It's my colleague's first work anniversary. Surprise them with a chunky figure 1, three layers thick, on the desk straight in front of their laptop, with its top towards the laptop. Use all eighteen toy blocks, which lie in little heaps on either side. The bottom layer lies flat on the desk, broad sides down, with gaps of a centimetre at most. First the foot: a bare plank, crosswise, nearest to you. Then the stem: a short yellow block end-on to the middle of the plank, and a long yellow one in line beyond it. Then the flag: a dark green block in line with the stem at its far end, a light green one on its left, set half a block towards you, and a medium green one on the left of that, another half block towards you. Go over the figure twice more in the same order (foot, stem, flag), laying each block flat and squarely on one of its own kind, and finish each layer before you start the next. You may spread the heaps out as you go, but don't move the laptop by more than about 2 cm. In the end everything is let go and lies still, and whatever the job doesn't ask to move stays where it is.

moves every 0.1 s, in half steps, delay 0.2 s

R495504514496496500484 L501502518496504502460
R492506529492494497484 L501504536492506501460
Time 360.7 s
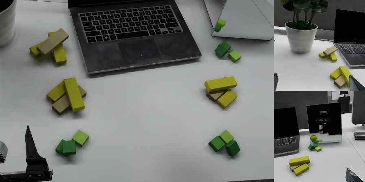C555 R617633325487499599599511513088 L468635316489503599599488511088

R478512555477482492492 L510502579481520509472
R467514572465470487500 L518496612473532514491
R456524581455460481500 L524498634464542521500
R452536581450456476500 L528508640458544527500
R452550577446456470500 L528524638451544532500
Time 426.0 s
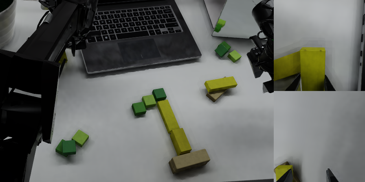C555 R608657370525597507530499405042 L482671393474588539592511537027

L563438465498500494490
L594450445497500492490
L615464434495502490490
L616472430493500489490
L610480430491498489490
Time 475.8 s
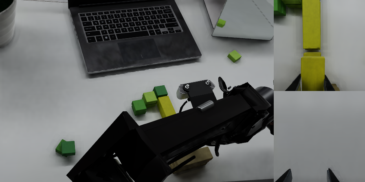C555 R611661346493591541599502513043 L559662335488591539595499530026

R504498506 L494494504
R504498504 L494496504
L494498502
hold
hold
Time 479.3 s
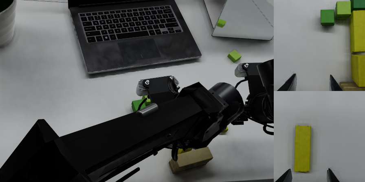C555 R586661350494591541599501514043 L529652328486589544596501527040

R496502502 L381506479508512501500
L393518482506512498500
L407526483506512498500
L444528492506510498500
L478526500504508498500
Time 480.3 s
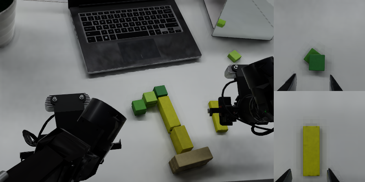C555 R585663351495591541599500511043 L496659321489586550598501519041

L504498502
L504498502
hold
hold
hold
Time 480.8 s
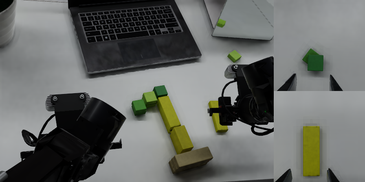C555 R585663351495591541599500511043 L496659322490586551598500519041

R499510508
R497520514
R496542522
R496558526
R499552520
R499540510
R500526504
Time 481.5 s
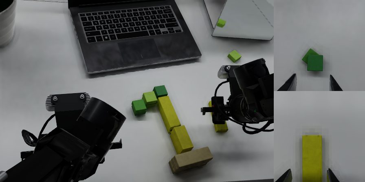C555 R584671355496591542599500511043 L496659322490586551598500519041

R500522502
R500516498
R500510496
R502508494498498502473
R502508494498498502473
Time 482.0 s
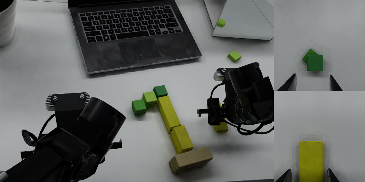C555 R584674356495590543599500511043 L496659322490586551598500519041

R500506496498498500485
R500506496498498500490
R502504496498498500490
R500504496498498500490
R500488496
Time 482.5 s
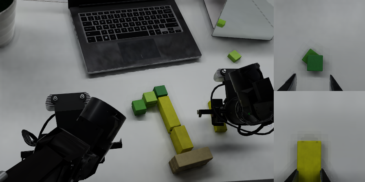C555 R584674356495590543599501511027 L496659322490586551598500519041

R500470496
R480452495498496500490
R460438499502494500490
R418440494502486500490
R388446490500482500490
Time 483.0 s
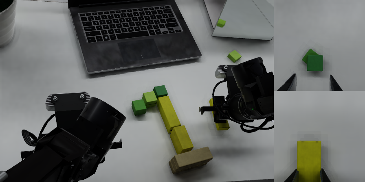C555 R581668356493591541599501515027 L496659322490586551598500519041

R376464489500480500490
R385480487498482498490
R424498492500488496490
R456508497500494498490
R486508503
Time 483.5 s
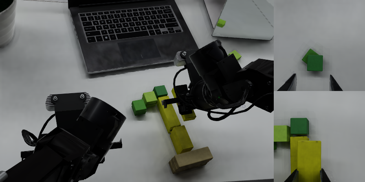C555 R553660353485591539595502532027 L496659322490586551598500519041

R496500506
R500494506
R500494506
R500496504
R500496504
R500498504
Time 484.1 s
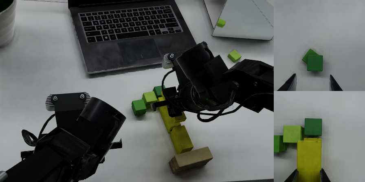C555 R552661353485591539595502532027 L496659322490586551598500519041

hold
hold
hold
R500514500 L500510506
R500530500 L497522512
R500532500 L496542522
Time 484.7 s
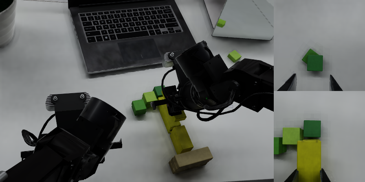C555 R552661354486591540595501532027 L497659322491586551598500519041

R500528500 L496556526502500502500
R500516500 L499546520
R500512498 L499532514
R500508498 L497520510
L498516504
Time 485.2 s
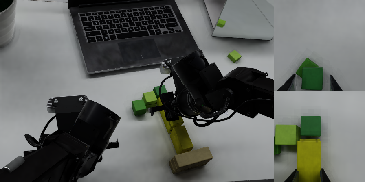C555 R552667353486591539595501532027 L496669327490585551598500519041

R500502500502500500516 L498508500
R502502500502500500516 L498504498
R500502500500500500511 L496504496
L496504496
R500482500 L498504498
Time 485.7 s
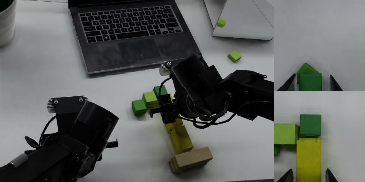C555 R552668353486591540595501532042 L496670327490585552598500519041

R502468500
R506446502 L498500498500500500475
R510430505502498500500 L498500498500500500475
R540440531504492500500 L500500500500500500486
R568458557504488500500 L500500500500502500490
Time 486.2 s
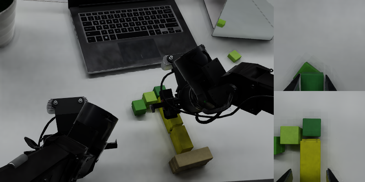C555 R552659354485590540595501532042 L496671327490585551598500519026

R592476579504484500500 L500500500500502500490
R592480583506478500500 L500500500500500500490
R588486585506474502500 L500486500
R588492589508472503500 L500470500
R588506587506472502500 L511460509
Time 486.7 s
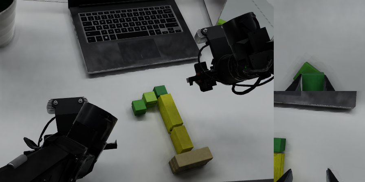C555 R573652372481589542591501540042 L496670327490585551598500518026

R588508585506474502500 L523458518
R586512583506474502500 L549466540498494500490
R586518581506474502500 L570474559498492502490
R577528572504474502500 L587478571500490502490
R569534565502476504500 L589480575500488502490
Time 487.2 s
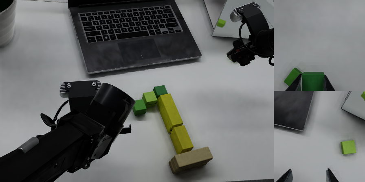C555 R598656396472586543583499555042 L508661337490585551598499519026

R541534539502482504500 L591484577500488500490
R517532515500488504500 L589488577500488502490
R496512506502492504500 L591490575500488502490
R492500503502494504500 L589492573500490502490
R494496502 L581498566500490502490
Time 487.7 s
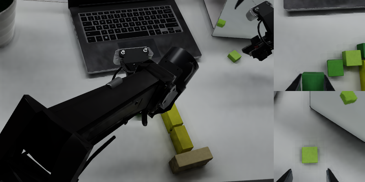C555 R607663403468586541579500562042 L530658356488585551597498526026

R494498500 L574504562500490504490
R494498500 L547512540498492506490
R494498500 L523516520498494506490
L504508506
hold
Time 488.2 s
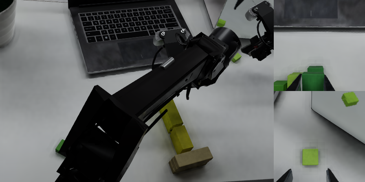C555 R607662404467585541578500563042 L547660369485585550595499530026

L496494500
L496494500
L496496500
hold
hold
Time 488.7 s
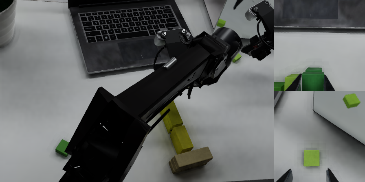C555 R607662404466585541578501563042 L547660369484585550595500531026

hold
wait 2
R496510506 L500510500
R491522509 L500522500
R487542517 L500530502
R482552523 L502528504
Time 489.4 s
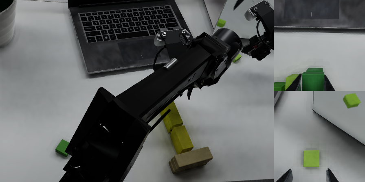C555 R606665405466585540577501564042 L546663369483585549595501532026

R487544519 L502518504
R493530514 L502514504
R499516512 L500512500
R501514508 L500512496
R502510504 L500508496
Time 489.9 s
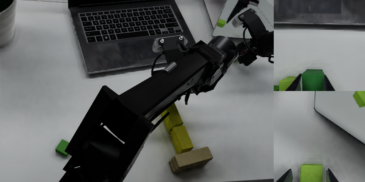C555 R603673407465585540577501564042 L547666369483585550595500532026

R502504502
L502502498498500498516
L502502498498502498516
L502502498498502498511
hold
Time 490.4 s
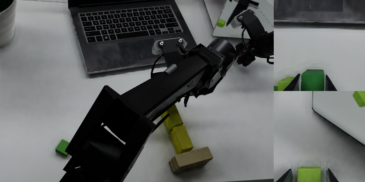C555 R603674408465585540577501564042 L547667369482585550595501532040

L500496500
L500496500
L500496502
L500496502
L500496502
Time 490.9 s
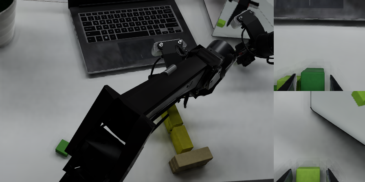C555 R603675408466585541577501563042 L547668368483585549595501531041

R500498500500500498474 L502478500
R500498500500500500474 L502462500
R500498500500500500486 L489454489500504500500
R500498500500500500491 L478456478498508502500
R500498500500500500491 L447470454496520502500
R500498500500500500491 L419488432494532502500
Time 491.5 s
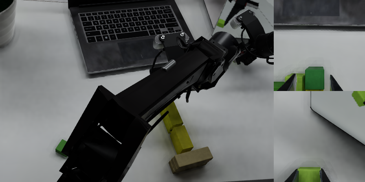C555 R603675408466585541578501563026 L546659367485585551596499529041

R500482498 L404496423494540500500
R500464498 L403498425496544498500
R481454485500490500490 L404506421496548500500
R460450471502480500490 L404510419496550500500
R420456444502458500490 L404512417496550502500
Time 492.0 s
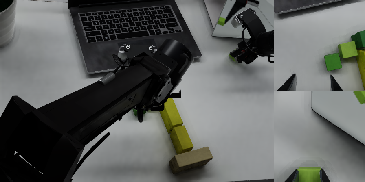C555 R602670406466585539576501565026 L518657345502588547600500497041

R389464424502442500490 L404514417494550502500
R374472410500432500490 L410522419494548504500
R374474408500432500490 L414528421494546504500
R379478405500432500490 L442530442494534504500
R381480405500432500490 L469528462494526502500
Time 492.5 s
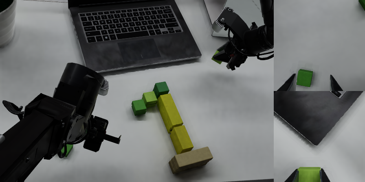C555 R578663391453585523544501590026 L496659327514590542594500467041

R381482405502432502490 L491520481496514500500
R379486407502430502490 L501510492498508500500
R386498409498434500490 L504506496
R392506410496438500490 L504506498
R427512430496454500490 L504508498
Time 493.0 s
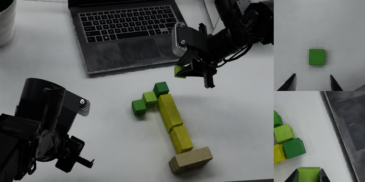C555 R546658368448585494487499599026 L491662322517591539591501458041

R455516453496470500490 L504506498
R486512479498486500490 L502506498
R499506492 L502504498
R500504496
hold
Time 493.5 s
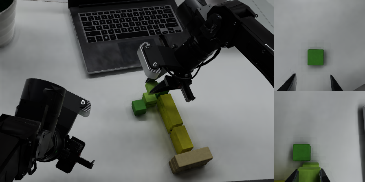C555 R538660361450585484470500595026 L491663322518591538590500457041

hold
R500512498 L504510506
R500524498 L507522513
R498528500 L510540521
R498524502 L512550525
R498516502 L508542521
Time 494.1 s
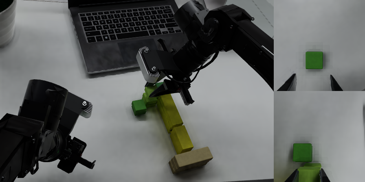C555 R538664360450585483469501595026 L493667324518591537590500456041

R498508502 L505530516
R500500504 L501518512
R506502502 L499514508
R506502500 L498504504
R506502500
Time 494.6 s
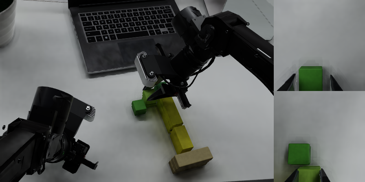C555 R538667360449584483469500595026 L494675327519591537590499456041

R504502502500498498517 L498498502500496500474
R504502500500500498517 L498498502500496500474
R504504500500500498511 L496498500500498500486
R504504500 L498498500500498502490
L498500500500500502490
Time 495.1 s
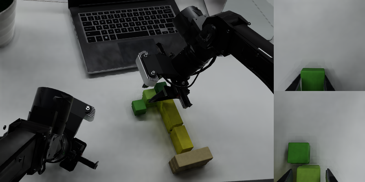C555 R538668361449585483469500595042 L494675327519591537590499457026

L498500500500500500490
hold
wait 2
R500480498
R500462498
R512452495498508502500 L500482500
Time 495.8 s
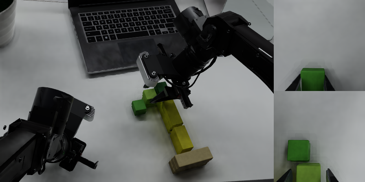C555 R539665361449585484469500595042 L494675327518591538590500457026

R525452490496516502500 L500464498
R559456482496542506509 L519452513500510500490
R588456482499566510509 L534454523500520500490
R603458490503582514505 L571460545500542500490
R605462494507586517500 L596464561498558502490
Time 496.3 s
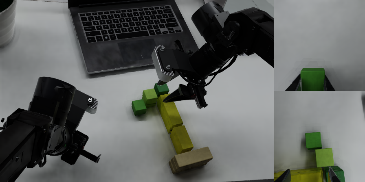C555 R550656355446584492491503600050 L497666330521590538588500452026

R609468490505588514500 L613470571498568502490
R609468488507588515500 L615474571500572502490
R613472488507588513500 L611486566500570502490
R615476487507588513500 L606492562500566502490
R619478485509590511500 L573506540498548502490
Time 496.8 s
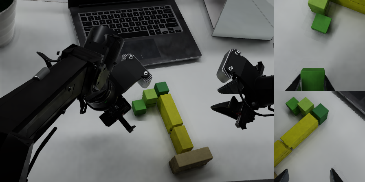C555 R578648349449579535556500583050 L523659349536590523554500416026

R620480483511590511500 L545516517498532502490
R615484485511586509500 L518512503498516502490
R613490484509582509500 L508504499498508500490
R583500490508560507500 L504500498
R554508496506540502500 L504500498
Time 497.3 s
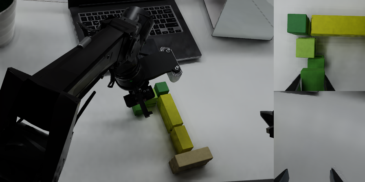C555 R608644342483572567597500525050 L533661355539591514532500405026

R526506502504520502500 L504502498
R512500505504510500500
R503498508504504500500
R502498506
R502498506
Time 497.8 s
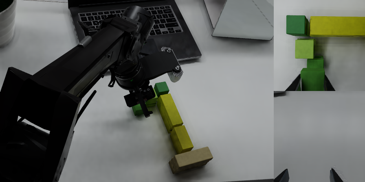C555 R612645341491572569599500513050 L533661355540591513532500405026

R502500506
R502500504
hold
hold
hold
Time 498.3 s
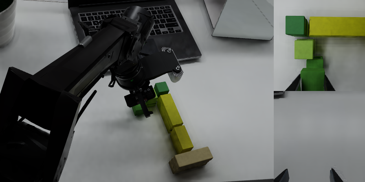C555 R613645342491571570599500512050 L533661355540591513532499405027

L500512500
L502522500
L502530502
L502532502
L500524502
L500516502
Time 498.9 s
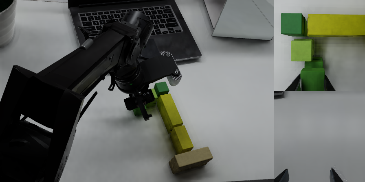C555 R613645342491571570599500512050 L534666354540591512532499405027

L504510504
L506510504
L504506502
hold
L500502500500498500516
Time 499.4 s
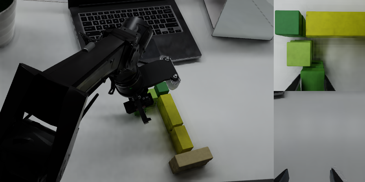C555 R613645342491571570599500512050 L534668355540591513531499405027

L500502500500498500516
L500502502500500500510
hold
hold
hold
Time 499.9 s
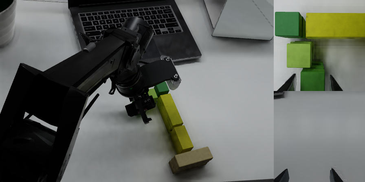C555 R613645342491571570599500512050 L534668355540591512531499405041

L500480500
L500462500
L488450495502492498500
L477442488502486496500
L438444471505464492509
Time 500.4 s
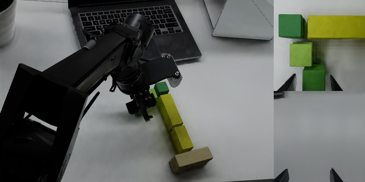C555 R613645342491571570599500512050 L534664355540591513532499405041

L405454457505444488509
L383456457509428485505
L379456461515420483500
L375462457517418485500
L373464456519418487500
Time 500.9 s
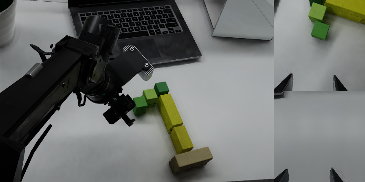C555 R613645342491571570599500512050 L512653343538586535569499428049

L369468456521418490500
L367470454521418492500
L373478454520420496500
L377484455518424497500
L410496469514444499500
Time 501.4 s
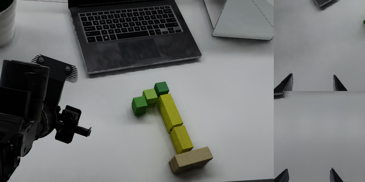C555 R613645342491571570599500512050 L482645330511576564599500484049

L439504481510462501500
L470506494506482500500
L486498501504492500500
L494496504
L496496504
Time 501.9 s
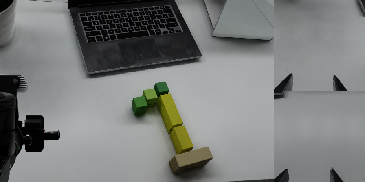C555 R613645342491571570599500512050 L470646325494572569599499510049

L494496504
L494498504
L496498502
hold
hold
hold
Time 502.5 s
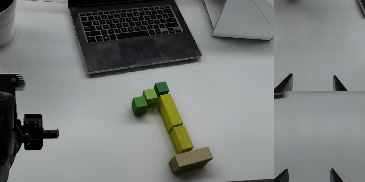C555 R613645342491571570599500512050 L469645326493571570599499511049

hold
hold
hold
hold
hold
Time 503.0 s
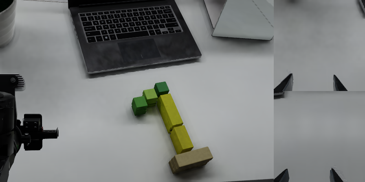C555 R613645342491571570599500512050 L469645326493571570599499511049

hold
hold
hold
hold
hold
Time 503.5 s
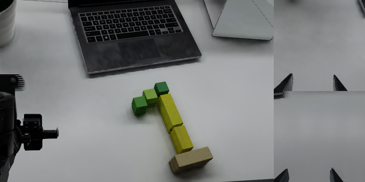C555 R613645342491571570599500512050 L469645326493571570599499511049

hold
hold
hold
hold
hold
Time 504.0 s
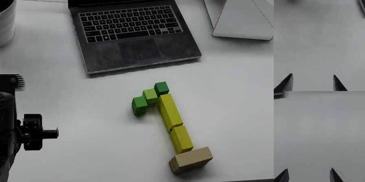C555 R613645342491571570599500512050 L469645326493571570599499511049

done
